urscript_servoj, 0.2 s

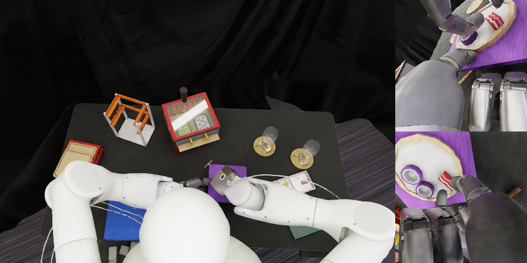R joints 87 -50 -19 120 -111 27 -26, 371 -91 108, 9 -17 -98, -87 -50 0, 15, tips -46 -86 196, -43 -106 194, -28 -76 99, -8 -78 93, 10 -84 81. L joints 90 -22 -46 94 61 -9 6, 407 -51 77, 25 -97 -7, -7 6 -100, 4, tips -37 93 193, -37 104 193, -19 77 101, 2 79 94, 20 86 84. Camera 63 -15 1165, 46 2 -89, 4 -100 -1
servoj([1.5204, -0.8809, -0.3317, 2.0881, -1.9367, 0.4704, -0.4620]) # right
rq_move(215) # right
set_thumb([-0.046, -0.086, 0.196]) # right
set_index([-0.043, -0.106, 0.194]) # right
set_middle([-0.028, -0.076, 0.099]) # right
set_ring([-0.008, -0.078, 0.093]) # right
set_little([0.010, -0.084, 0.081]) # right
servoj([1.5772, -0.3779, -0.7978, 1.6434, 1.0638, -0.1497, 0.1042]) # left
rq_move(244) # left
set_thumb([-0.037, 0.093, 0.193]) # left
set_index([-0.037, 0.104, 0.193]) # left
set_middle([-0.019, 0.077, 0.101]) # left
set_ring([0.002, 0.079, 0.094]) # left
set_little([0.020, 0.086, 0.084]) # left

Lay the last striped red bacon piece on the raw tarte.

servoj([1.5593, -0.9134, -0.3168, 2.1134, -1.9220, 0.4957, -0.4258]) # right
rq_move(209) # right
rq_move(255) # left
set_thumb([-0.038, 0.092, 0.193]) # left
set_index([-0.037, 0.105, 0.193]) # left
